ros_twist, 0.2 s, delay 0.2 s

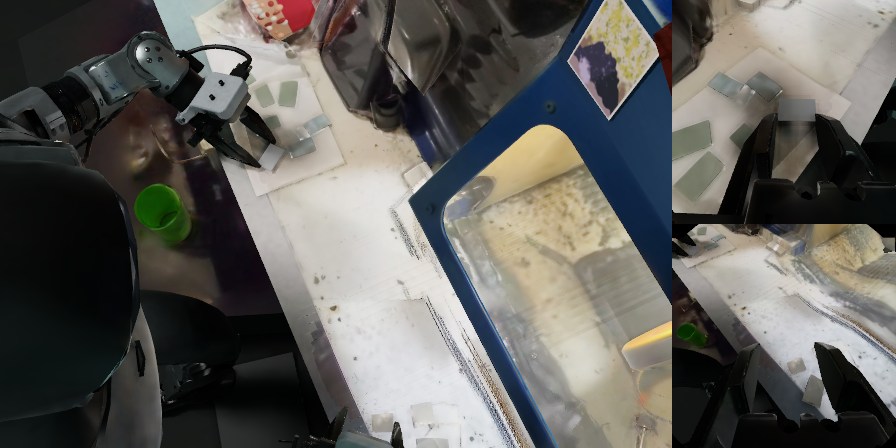R 214 -81 88, 41 71 -57, 86 -51 -1, 46. L 163 273 12, 60 -56 -57, -68 -73 1, 32. Camera 187 -80 753, 6 30 -95, 97 -23 -1

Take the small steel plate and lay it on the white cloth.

right_twist: {linear: {x: 0.000, y: 0.000, z: 0.000}, angular: {x: 0.00, y: 0.00, z: 0.00}}
right_gripper: {position: 0.047}
left_twist: {linear: {x: -0.002, y: 0.001, z: 0.000}, angular: {x: 0.00, y: -0.01, z: 0.05}}
left_gripper: {position: 0.043}
